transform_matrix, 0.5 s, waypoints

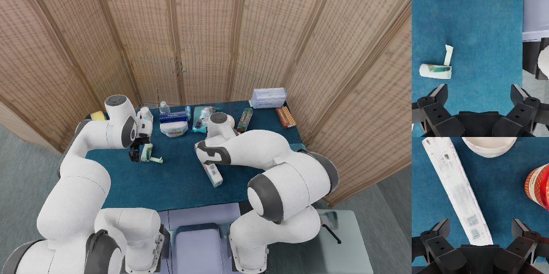R 372 -98 158, 0 -1 -100, 6 -100 1, 85. L 319 253 302, -5 0 -100, -100 -2 5, 85. Camera -160 -35 1172, 54 -1 -84, -1 -100 1
right matrix: 0.998 0.065 0.002 0.372 0.065 -0.998 -0.005 -0.098 0.002 0.005 -1.000 0.158; gripper: 0.085
left matrix: 0.017 -0.999 -0.051 0.319 -1.000 -0.017 -0.001 0.253 0.001 0.051 -0.999 0.302; gripper: 0.085

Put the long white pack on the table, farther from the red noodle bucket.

right matrix: 0.905 0.425 -0.007 0.382 0.425 -0.905 0.005 -0.068 -0.004 -0.007 -1.000 0.118
